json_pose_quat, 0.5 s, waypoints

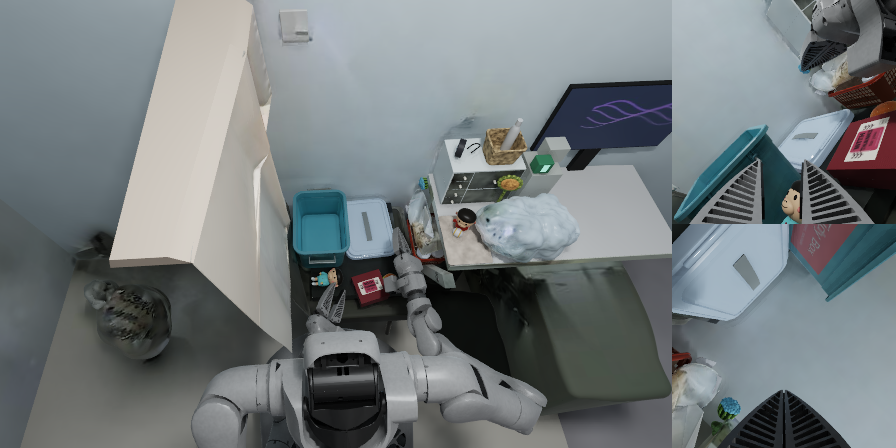R 545 -230 167, 99 10 -7, -2 70 72, 0. L 357 -14 124, 93 -36 -11, -33 -66 -67, 36. Camera -128 21 1352, 52 -3 -86, -5 -100 1
{"right": {"position": [0.545, -0.230, 0.167], "rotation": [0.614, 0.252, 0.686, 0.298], "gripper": 0.000}, "left": {"position": [0.357, -0.014, 0.124], "rotation": [0.125, -0.631, 0.393, -0.657], "gripper": 0.036}}

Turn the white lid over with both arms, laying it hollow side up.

{"right": {"position": [0.566, -0.211, 0.112], "rotation": [0.433, 0.457, 0.722, 0.286]}, "left": {"gripper": 0.037}}
